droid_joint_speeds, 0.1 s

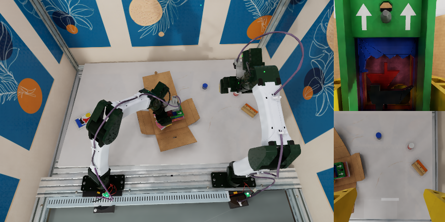R joints 1 83 98 -76 0 0, 327 -299 287, 47 0 -88, 1 -100 1, 93. L joints -38 117 83 -38 12 36, 336 2 42, 11 -36 -93, -97 -25 -1, 80. Camera -170 -9 956, 50 1 -86, -2 -100 -2

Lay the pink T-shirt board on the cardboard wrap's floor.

[0.00, 0.00, 0.00, 0.00, 0.00, 0.00, 0.00, 0.00, 0.00, 0.00, 0.00, 0.00, 0.00, 0.26]
